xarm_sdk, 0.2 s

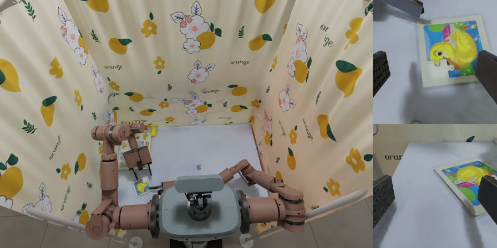R 181 267 39, 5 95 -31, 100 -5 0, 82. L 302 314 66, -56 -16 -81, -28 96 0, 82. Camera -164 35 1288, 57 -1 -82, -5 -100 -3
right.set_servo_cartesian([181.1, 266.9, 38.6, 179.3, -72.1, 87.6])
right.set_gripper_position(848)
left.set_servo_cartesian([302.0, 313.8, 66.3, 179.8, -35.8, -163.9])
left.set_gripper_position(850)

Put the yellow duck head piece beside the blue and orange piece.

right.set_servo_cartesian([180.5, 266.2, 36.1, 180.9, -71.9, 85.7])
left.set_servo_cartesian([299.1, 314.3, 65.4, 180.1, -36.1, -163.5])
left.set_gripper_position(437)
